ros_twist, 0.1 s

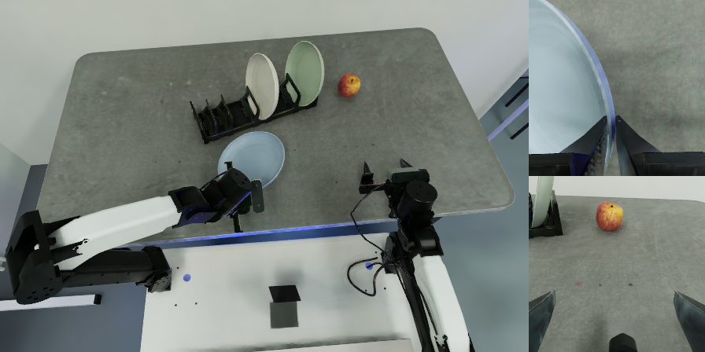R 237 -301 101, 96 1 -29, 2 -100 1, 94. L 185 71 97, 52 -35 -78, -84 -4 -54, 6. Camera -157 38 831, 46 -2 -89, -7 -100 -1

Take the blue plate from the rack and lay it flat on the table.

right_twist: {linear: {x: 0.000, y: 0.000, z: 0.000}, angular: {x: 0.00, y: 0.00, z: 0.00}}
right_gripper: {position: 0.094}
left_twist: {linear: {x: -0.009, y: 0.017, z: -0.080}, angular: {x: 0.47, y: -0.10, z: -0.36}}
left_gripper: {position: 0.000}
